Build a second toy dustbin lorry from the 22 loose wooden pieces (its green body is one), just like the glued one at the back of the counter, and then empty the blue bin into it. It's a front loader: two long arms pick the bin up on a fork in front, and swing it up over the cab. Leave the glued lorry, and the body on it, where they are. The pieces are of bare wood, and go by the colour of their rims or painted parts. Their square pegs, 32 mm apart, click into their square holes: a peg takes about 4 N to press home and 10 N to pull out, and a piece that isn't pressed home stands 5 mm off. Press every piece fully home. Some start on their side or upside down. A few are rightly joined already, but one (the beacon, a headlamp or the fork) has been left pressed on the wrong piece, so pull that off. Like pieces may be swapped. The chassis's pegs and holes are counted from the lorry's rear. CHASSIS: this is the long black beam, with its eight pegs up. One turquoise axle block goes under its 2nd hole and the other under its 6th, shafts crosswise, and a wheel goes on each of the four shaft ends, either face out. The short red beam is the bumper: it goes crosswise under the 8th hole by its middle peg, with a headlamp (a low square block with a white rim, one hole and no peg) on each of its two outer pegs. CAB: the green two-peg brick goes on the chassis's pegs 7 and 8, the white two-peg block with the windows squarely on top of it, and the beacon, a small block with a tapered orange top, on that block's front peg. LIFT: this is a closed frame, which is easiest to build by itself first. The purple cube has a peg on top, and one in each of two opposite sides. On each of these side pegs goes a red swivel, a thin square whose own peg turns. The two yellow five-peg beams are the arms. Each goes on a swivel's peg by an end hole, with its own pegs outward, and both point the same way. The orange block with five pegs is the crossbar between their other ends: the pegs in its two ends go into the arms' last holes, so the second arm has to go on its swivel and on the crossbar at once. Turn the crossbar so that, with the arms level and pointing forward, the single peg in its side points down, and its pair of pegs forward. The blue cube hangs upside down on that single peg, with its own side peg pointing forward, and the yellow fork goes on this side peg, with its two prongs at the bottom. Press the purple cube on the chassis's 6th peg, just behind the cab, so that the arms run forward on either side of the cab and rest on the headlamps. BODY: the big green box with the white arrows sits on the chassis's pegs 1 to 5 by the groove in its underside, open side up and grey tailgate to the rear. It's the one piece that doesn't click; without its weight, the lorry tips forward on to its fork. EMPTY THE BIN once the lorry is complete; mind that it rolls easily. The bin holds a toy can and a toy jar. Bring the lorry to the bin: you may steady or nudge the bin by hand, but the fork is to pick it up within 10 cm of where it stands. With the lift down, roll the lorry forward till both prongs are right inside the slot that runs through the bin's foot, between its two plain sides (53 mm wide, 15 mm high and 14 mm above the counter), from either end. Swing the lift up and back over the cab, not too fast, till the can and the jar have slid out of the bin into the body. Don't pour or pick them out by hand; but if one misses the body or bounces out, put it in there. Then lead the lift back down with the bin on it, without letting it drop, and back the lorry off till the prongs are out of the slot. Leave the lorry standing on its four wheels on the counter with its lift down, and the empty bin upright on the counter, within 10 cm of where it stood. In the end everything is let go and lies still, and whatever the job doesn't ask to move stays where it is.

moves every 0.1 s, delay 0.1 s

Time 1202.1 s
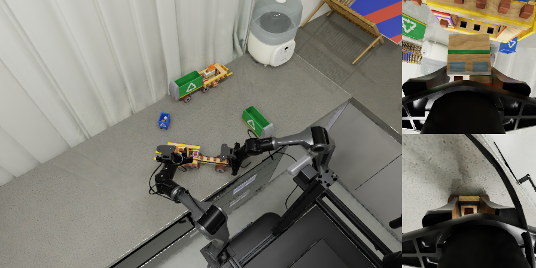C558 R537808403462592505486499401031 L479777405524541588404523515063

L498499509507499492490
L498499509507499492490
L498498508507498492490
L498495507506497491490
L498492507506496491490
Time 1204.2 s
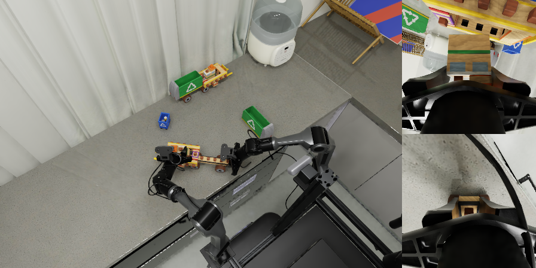C558 R537808403462592505486499401031 L479780408527533590406529518063

L500517500
L500515500
L499513500
L499511500
L499511500
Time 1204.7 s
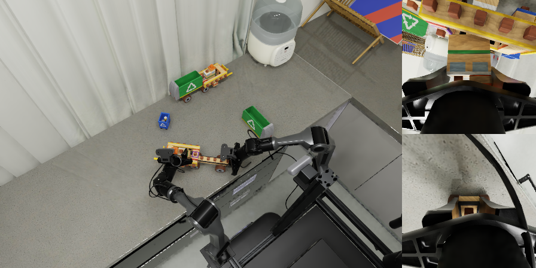C558 R537808403462592505486499401031 L479785408528533590406530518063

L500511499
L500511499
L500508499
L500506499
L501504499
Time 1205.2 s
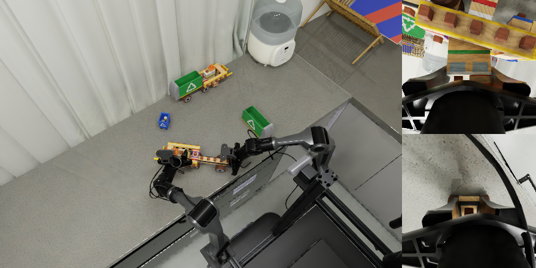C558 R537808403462592505486499401031 L479787408527533590406530518063

L501503499
L501503499
L501503499
L501503499
L501502499
hold
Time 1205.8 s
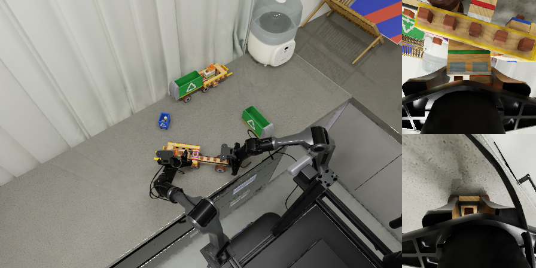C558 R537808403462592505486499401031 L479788408527534590406529517063

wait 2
L502500501
L503500502
L504499503
L505499504
L506498504
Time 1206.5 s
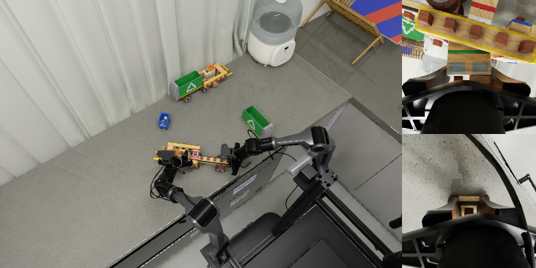C558 R537808403462592505486499401031 L480789408527534590406529517063

L505498504
L505498503
L505497503
L504497502
L504497502
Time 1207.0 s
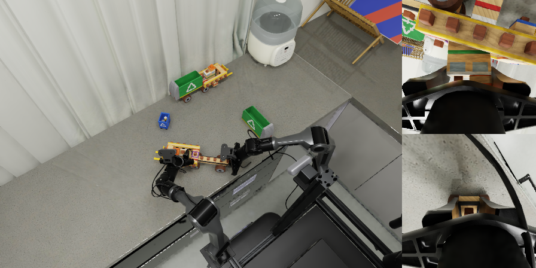C558 R537808403462592505486499401031 L481789409527534590406529517063

L506498503497500503490
L507498505494500507490
L508498506491501509490
L509499507489501510490
L508499508488501511490
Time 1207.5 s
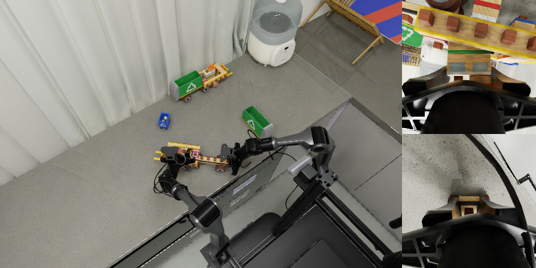C558 R537808403462592505486499401031 L482789411523544587404522514063

L508500508488501511490
L508500508488500511490
L507500508488500511490
L505500506492499508490
L503499504496499505490
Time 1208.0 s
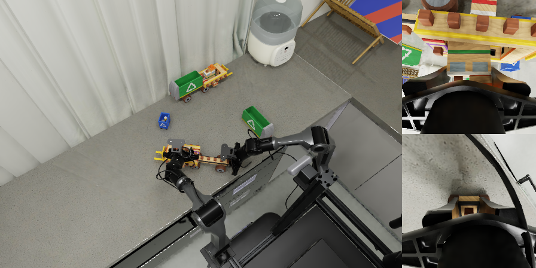C558 R537808403463593505486500401031 L484790413518560578402511514063

L500499502
L498499501
L497499500500496501490
L495499500500493501490
L495500500500491501490
L495499500500491501490
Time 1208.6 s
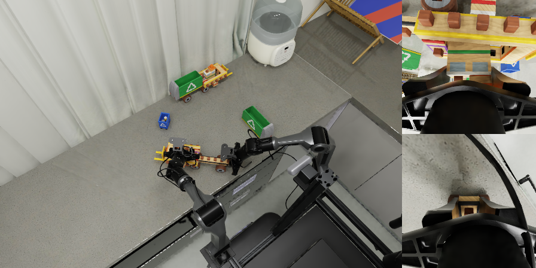C558 R537808404463593505486500401031 L485790413516561578401509513063

L495499500500496500490
R499500498 L495499500500501499490
R499500498 L496499500500505499490
L497499500500507500490
L497500499500506501490
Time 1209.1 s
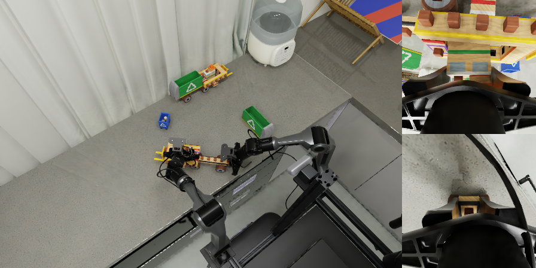C558 R537808403463593505485499401031 L484790413519560578402512515063

L498500499499506503490
R500500502 L498500499499501504490
R500500503 L497500499499495504490
R500500503 L500502498500495508490
R500500502 L502504498501496513490
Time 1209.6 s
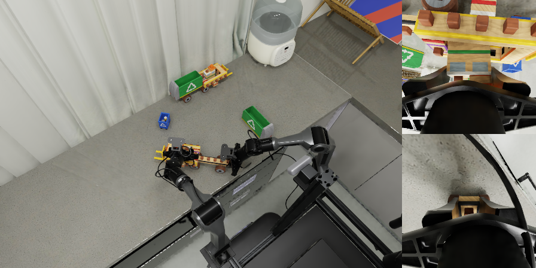C558 R537808403462592505486499401031 L484790413518560578402510515063

L502504499501497513490
L500502500500498509490
L499501500500499505490
L498501500500499504490
L498501500500499504490
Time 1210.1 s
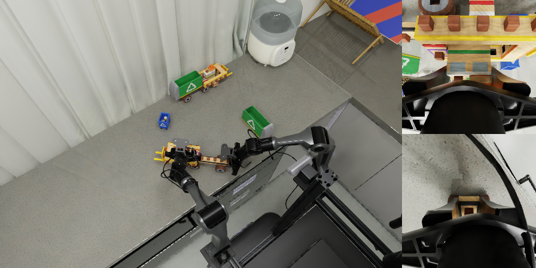C558 R537808403462593505487500401031 L485791413512561579401502514063

L498501500500498503490
L497501500
L497501500
L497500500
L498501500
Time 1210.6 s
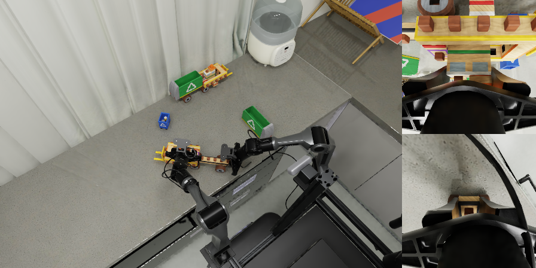C558 R537808403462593505486500401031 L485791413511561579401500514063

hold
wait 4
L500511497496501500490
L503522494493503500490
L504528491491504496490
L503534489489504493490
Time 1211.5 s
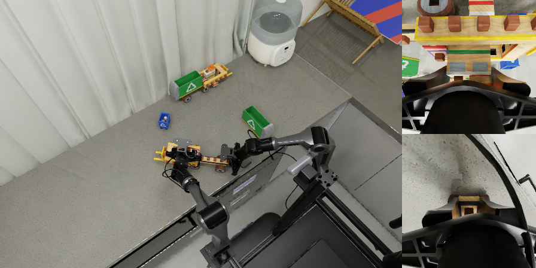C558 R537808403462593505486500401031 L486791413510561578401499514063

L504533490487501493490
L507532491486499493490
L503531489491504495490
L501530486497509495490
L506530488496507501490
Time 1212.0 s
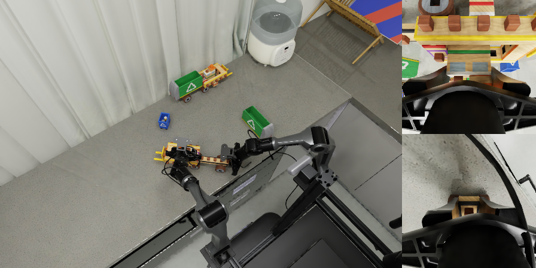C558 R537808403462592505486500401031 L485791413513562578401502515063

L510529489493504508490
L509530490489501508490
L508530491487499504490
L504529489492504501490
L501529488498510501490
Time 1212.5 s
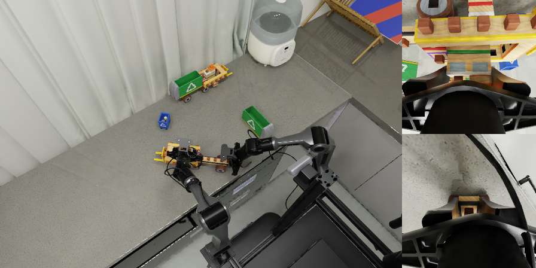C558 R537808403463593505487500401031 L486791412507564577401496512063

L502530489495509498490
L504529491491505496490
L501518496493501496490
L498507499497500497490
L498504500499500498490
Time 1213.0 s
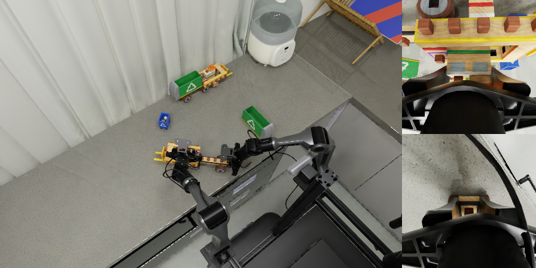C558 R537808403463593505486500401031 L486791412510562578401498514063

L497501502501499498490
L497502501
L497504501
L498505501
L498505500
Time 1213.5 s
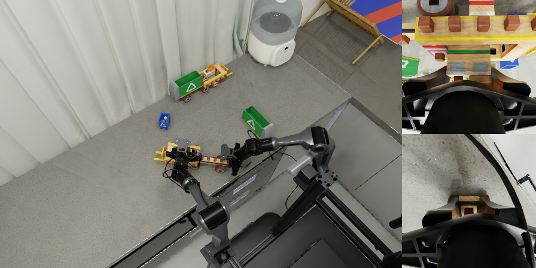C558 R537808403462593505486499401031 L486791413510561579401498513063

L498505500
L498505500
L498504501
L499504501
L499504500
L499504500
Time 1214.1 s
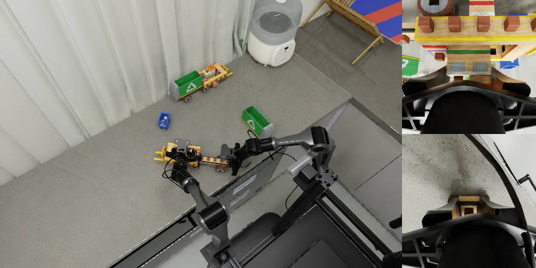C558 R537808403462593505486499401031 L486791412510561579401499514063

L499504500
L499503501
L499503501
L500503500
L500503500
L500502500
L499502500
L499502500
L500502500
L500502500
L500502500
L499499500499499501490
L499496500500498501490
L500495501499500501490
L500495501498503501490
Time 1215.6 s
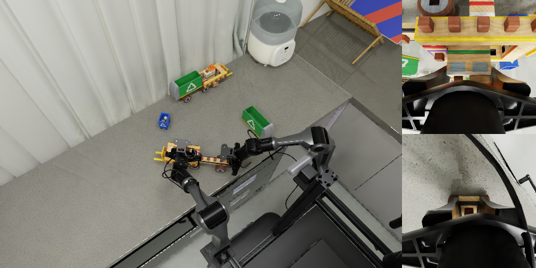C558 R537808403462593505486500401031 L485791413511561578401500513063

L500495501499502501490
L500495500501500501490
L500495499
L500495499
L500496499
L500496499
L500496499
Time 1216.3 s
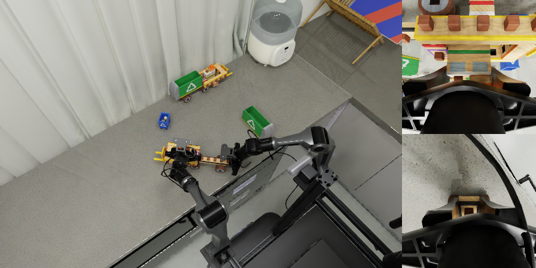C558 R537808403462593505486500401031 L485791413511562578401501514063

L500496499
L500496500
L500496500
L500497500
L500497500
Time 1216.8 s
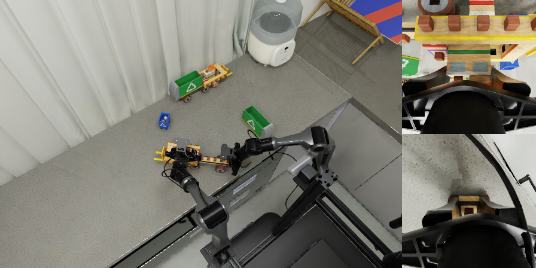C558 R537808403462593505486500401031 L485791413511562578401500514063

L500497500
L500497500
L500497500
L500497500
L500497500
L500498500
L500498500
L500498500
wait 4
R502503500500501499490 L501514497497502500490
R504506500500501497490 L504528493494503500490
R506508500500501496490 L506537490491503499490
R508510500500501495490 L508545487488503498490
R508510500500501495490 L508543488485504497490
R508510501499501495490 L509541488483505497490
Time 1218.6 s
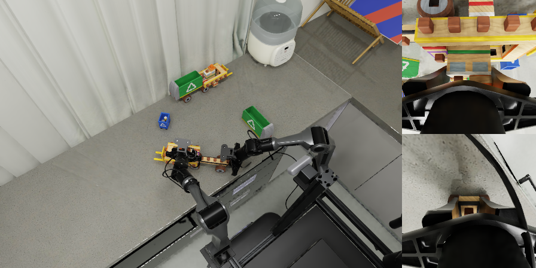C558 R537808403462593505486500401031 L486791413510562578401498514063

R508510501499501495490 L505539487490506497490
R508510501500501495490 L502539485497506497490
R508510501499501495490 L505539486494506494490
R508510501499501495490 L506538488488504492490
R508509501500500495490 L508538490483502493490
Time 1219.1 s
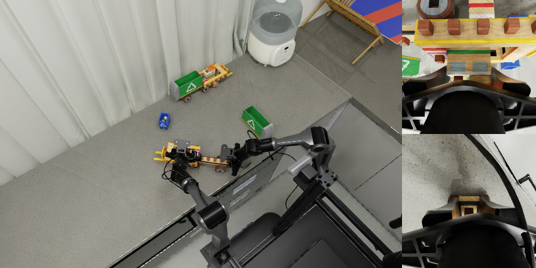C558 R537808403462593505485500401031 L485792412512561579401500515063

R507509501500500496490 L509538490482501494490
R507509501500501496490 L506537488489504495490
R507508501500501496490 L503537485497507495490
R507508500500501496490 L507538486495507501490
R506507500500500497490 L511537487491506508490
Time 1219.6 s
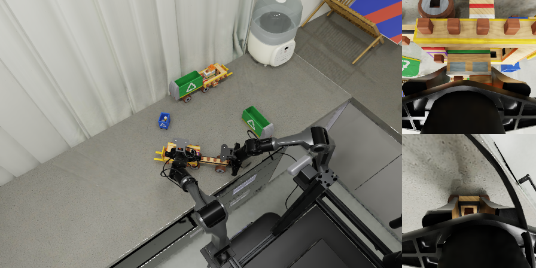C558 R537808403462593505485499401031 L485792413513561578401501515063

R506507502500499497490 L512538489486503506490
R506507502500500497490 L510538489484502504490
R506507502500501497490 L507537488490505503490
R504507502 L502537487497509502490
R504507502 L503538488494508499490
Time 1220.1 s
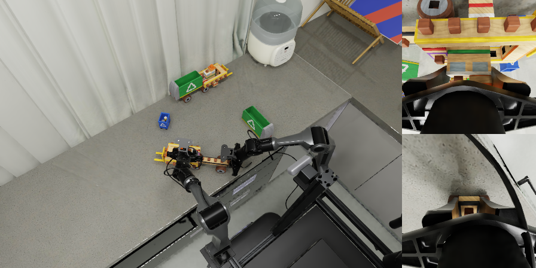C558 R537808403464593505486500401031 L486792412510561578401498513063

R504506501 L506538490489506496490
R502504501500501499490 L504527494490504498490
R500501502500501500490 L501519497494503499490
R499500502500501501490 L499514499496502500490
R499500502 L500514498496502500490
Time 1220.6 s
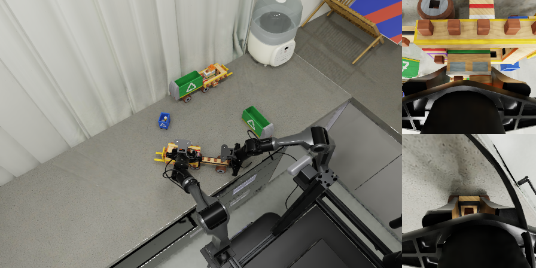C558 R537808403464593505486500401031 L486792412510562578401500513063

R498499502 L499510500498501500490
R498498502501501502490 L498506501499500500490
R497497502 L498503501499499500490
R497497502 L498501502500499499490
R496496502500501503490 L497498502501498499490
R496496502 L497497503
R496496502 L497495503500500500490
R496496502 L498493504499502500490
R496496502 L498493503500501500490
R497496502 L497494502502500500490
R497496502 L497494502
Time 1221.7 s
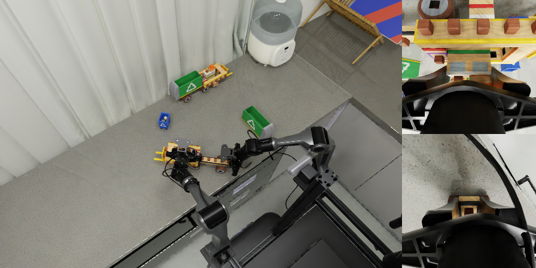C558 R537808403463593505486499401031 L486792412511563577401499514063

R497497502 L498494501
R498497502 L499495501
R498497502 L499495501
R498497502 L500496501
R499497501 L499496501
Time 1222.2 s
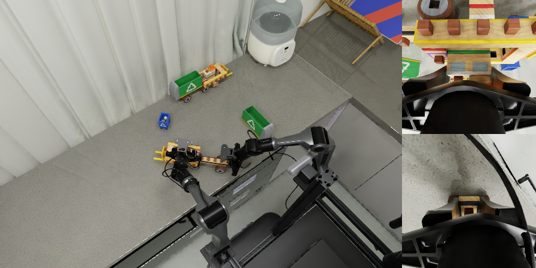C558 R537808403462593505485499401031 L486791413511562577401499515063

R499497501 L499496501
R499497501 L499497501
R499497501 L499497501
R499498501 L499497501
R500498501 L499497500
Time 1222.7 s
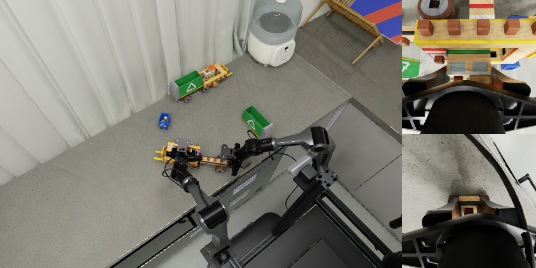C558 R537808403462592505486499401031 L486791413511562578401499515063

R500498500 L500498500
R500498500 L500498500
R500498500 L500498501
R500498500
R500498500
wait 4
L500502500
L500505500
L500506500
L500508500
L501511499
L500510499
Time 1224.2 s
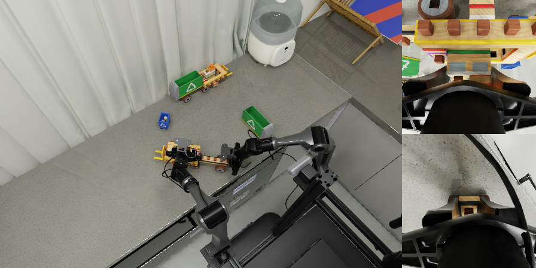C558 R537808403463593505485500401031 L486791413511561579401499515063

R498499499 L500509499
R498499499 L499508499
R498499499 L499508498
R498499499 L499508498
R498499499 L499508499
R498499499 L499508499
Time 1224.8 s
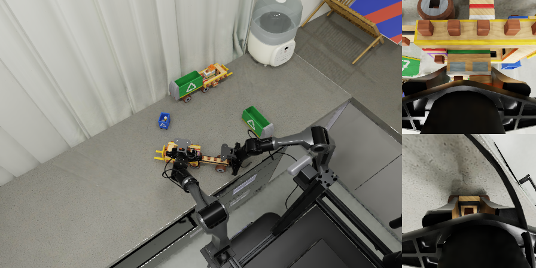C558 R537808403463593505485500401031 L486791413512561579401499515063

R498499499 L499507499
R498499499 L499506499
R498499499 L499505499
R498499499 L500505499
R498499499 L500505499
R498499499 L500504499
R498499499 L500504499
R498499499 L500504499
R498499499 L500503499
L500503499
L500503499
L500503499
L500503499
L500503499
L500503499
L500502499
L500502499
L500502499
L500502500
L500502500
L500502499
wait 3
R500494500 L500495500
R501488501 L500489500
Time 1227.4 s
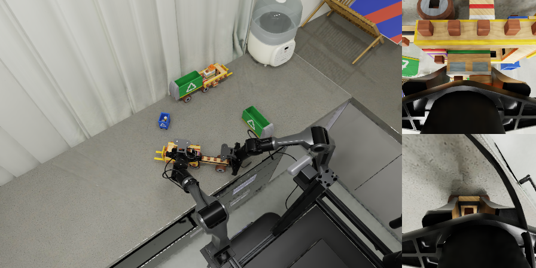C558 R537808404463593505486500401031 L486792413511561579401500514063

R504485508 L504485507
R507482514 L507481514
R512484523501502501490 L511481523
R517485530501503501490 L516481531504502501490
R520487535501503502490 L520481536505502501490
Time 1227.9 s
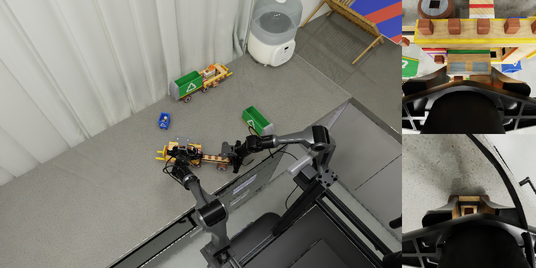C558 R540807408465594504486499401031 L488792417512563576401502513063

R521488538501503502490 L521481539505502502490
R521489539501503503490 L522480540505502502490
R520489539502503504490 L521479540505502503490
R519489539502503504490 L520478540505502504490
R518490539502503504490 L520478540505502503490
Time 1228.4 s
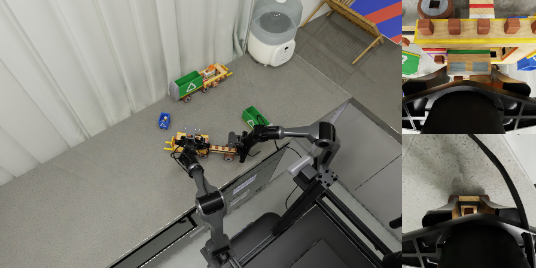C558 R550806423467594505484500401031 L498792433514563576401504515063

R516489539501503505490 L518477540505502504490
R516490539501503505490 L517478541505502504490
R513490538501503504490 L514477540505502504490
R509489535502503504490 L511477537505502504490
R504489525501503505490 L505477526505502504490
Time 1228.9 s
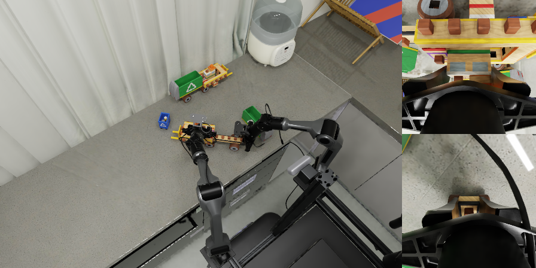C558 R556806436467594506482500402031 L505793447516563576402504517063

R499490522501502505490 L501477522505501504490
R496491521501502505490 L497477521505501504490
R494491519501502504490 L496477519506501504490
R493494516501501504490 L494481515506501504490
R493497513501501504490 L494483511505501504490
